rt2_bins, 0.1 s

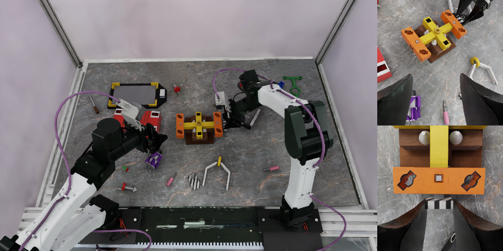R 361 -109 59, -4 69 -72, 100 4 -1, 32. L 236 134 211, 71 -63 -32, -57 -78 27, 59. Camera -172 6 956, 50 3 -86, 1 -100 -3

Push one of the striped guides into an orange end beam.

0 128 128 128 128 128 128 202 128 128 128 128 128 128 75
